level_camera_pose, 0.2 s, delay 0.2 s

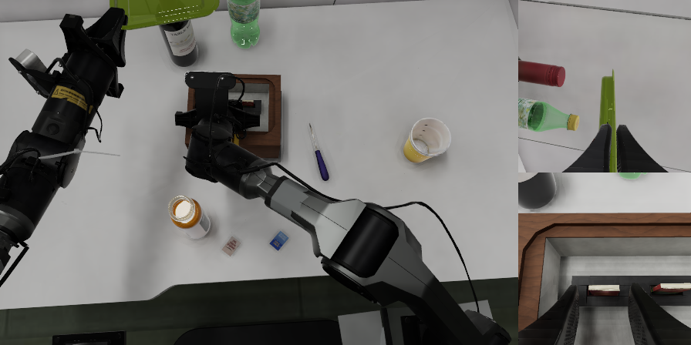R -70 780 339, 0 76 65, 100 1 -2, 33. L -195 538 360, 26 13 96, -8 -98 15, 3. Camera 862, 0 97 26, 100 0 0
R482695335500576565600501498033 L451634340526513596492402515003

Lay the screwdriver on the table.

R492679331496575566600505501034 L451634340526513596492401515000
